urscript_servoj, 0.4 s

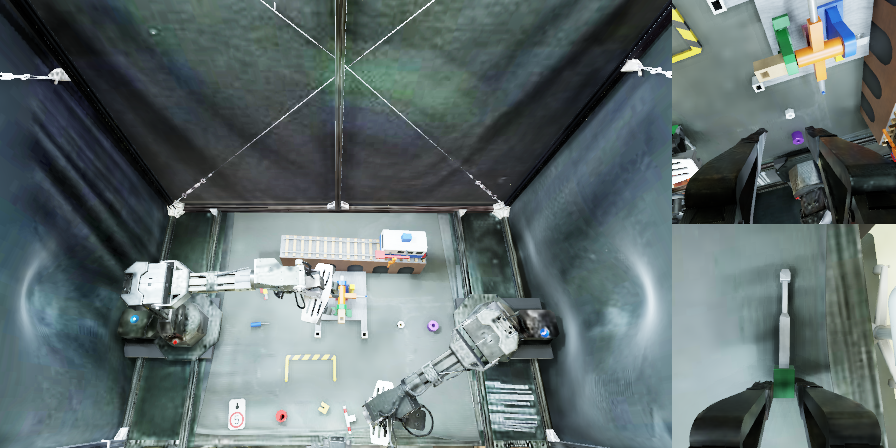R joints 31 26 5 9 68 -142, -240 -134 25, -4 -23 -97, -98 17 0, 15. L joints 5 5 -2 -2 67 -160, 27 10 216, 0 -32 -95, 96 -26 8, 28. Camera -228 7 1228, 44 0 -90, 0 -100 0
servoj([0.5425, 0.4584, 0.0805, 0.1597, 1.1913, -2.4800]) # right
rq_move(193) # right
servoj([0.0840, 0.0816, -0.0290, -0.0336, 1.1698, -2.7980]) # left
rq_move(141) # left

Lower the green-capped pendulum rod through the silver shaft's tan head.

servoj([0.5431, 0.4373, 0.0780, 0.1585, 1.1887, -2.4755]) # right
rq_move(255) # right
servoj([0.0499, 0.0462, -0.0042, -0.0255, 1.1840, -2.7674]) # left
rq_move(139) # left
